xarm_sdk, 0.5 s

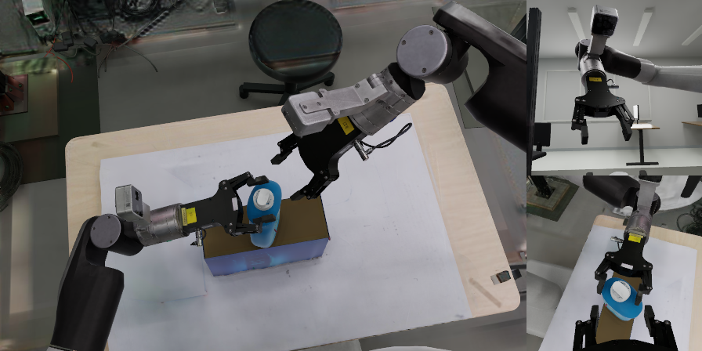R 404 -26 407, -21 68 -70, 96 30 0, 56. L 390 20 350, 0 -96 29, -100 0 1, 56. Camera 163 55 1057, 35 -6 -93, -16 -99 0
right.set_servo_cartesian([403.5, -25.8, 407.1, 179.9, -45.2, 107.3])
right.set_gripper_position(692)
left.set_servo_cartesian([390.1, 20.4, 349.9, 1.2, -73.3, 88.9])
left.set_gripper_position(690)

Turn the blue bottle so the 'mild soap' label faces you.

right.set_servo_cartesian([396.6, -11.8, 389.1, 179.9, -45.2, 107.4])
right.set_gripper_position(694)
left.set_servo_cartesian([389.6, 56.4, 347.4, 1.0, -73.7, 89.8])
left.set_gripper_position(704)
